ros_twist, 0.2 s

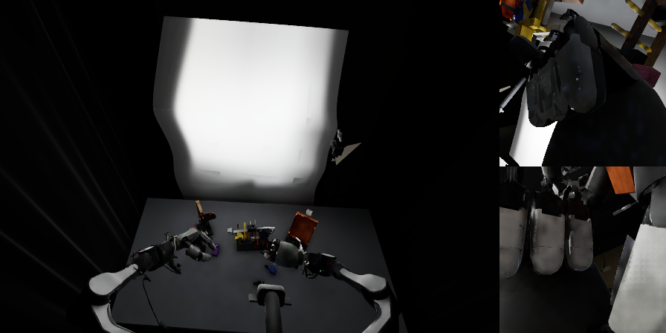R 445 -48 106, 11 62 -78, 4 -79 -62, 19, tips 32 97 74, 33 51 79, 25 75 10, 40 75 -2, 55 74 -17. L 406 189 169, -6 -99 13, 88 -11 -46, 44, tips 33 -109 71, 34 -39 74, 16 -73 11, 30 -72 -4, 44 -72 -18. Camera -44 45 1166, 68 1 -73, 5 -100 3

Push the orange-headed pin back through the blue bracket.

right_twist: {linear: {x: -0.007, y: 0.002, z: -0.002}, angular: {x: 0.00, y: 0.03, z: 0.00}}
right_gripper: {position: 0.002}
right_thumb: {thumb_x: 0.000, thumb_y: 0.000, thumb_z: 0.000}
right_index: {index_x: 0.000, index_y: 0.000, index_z: 0.000}
right_middle: {middle_x: 0.000, middle_y: 0.000, middle_z: 0.000}
right_ring: {ring_x: 0.000, ring_y: 0.000, ring_z: 0.000}
right_little: {little_x: 0.000, little_y: 0.000, little_z: 0.000}
left_twist: {linear: {x: 0.000, y: 0.000, z: 0.000}, angular: {x: 0.00, y: 0.00, z: 0.00}}
left_gripper: {position: 0.042}
left_thumb: {thumb_x: 0.000, thumb_y: 0.000, thumb_z: 0.000}
left_index: {index_x: 0.000, index_y: 0.000, index_z: 0.000}
left_middle: {middle_x: 0.000, middle_y: 0.000, middle_z: 0.000}
left_ring: {ring_x: 0.000, ring_y: 0.000, ring_z: 0.000}
left_little: {little_x: 0.000, little_y: 0.000, little_z: 0.000}
